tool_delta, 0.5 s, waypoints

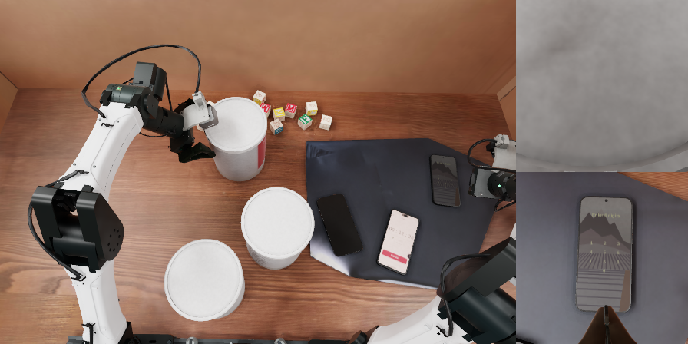R 506 710 298, 5 88 48, 99 1 -13, 0. L -131 694 404, 64 76 12, 21 -3 -98, 96. Camera 856, -1 91 41, 100 1 0

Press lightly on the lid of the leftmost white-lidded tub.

R500500500500500500500 L558515445506503493488
